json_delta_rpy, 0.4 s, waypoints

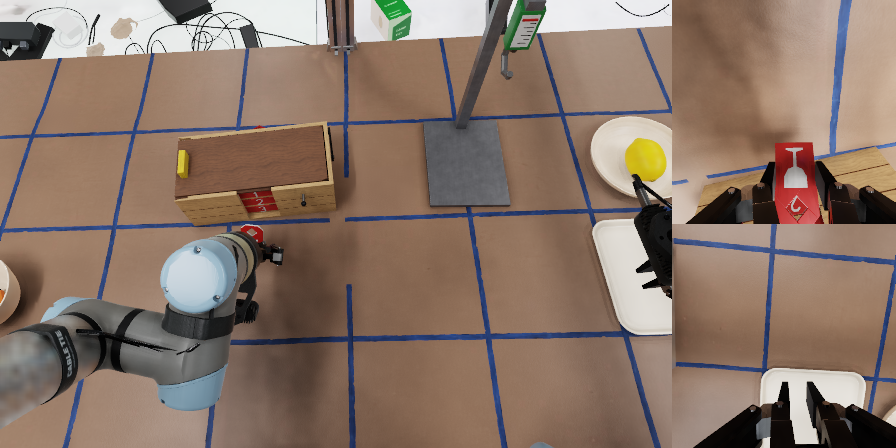R 360 -439 180, 0 0 -100, 100 8 0, 19. L 469 171 76, 47 5 -88, 11 99 11, 39. Camera 177 -12 798, 42 4 -91, -2 -100 -5

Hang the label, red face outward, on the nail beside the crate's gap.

{"right": {"position": {"x": 0.1, "y": -0.1, "z": 0.0}, "rotation": {"roll": 0.0, "pitch": 0.1, "yaw": 0.0}}, "left": {"position": {"x": 20.8, "y": -90.8, "z": -0.7}, "rotation": {"roll": -8.6, "pitch": -23.7, "yaw": 10.4}, "grip": 0.00}}
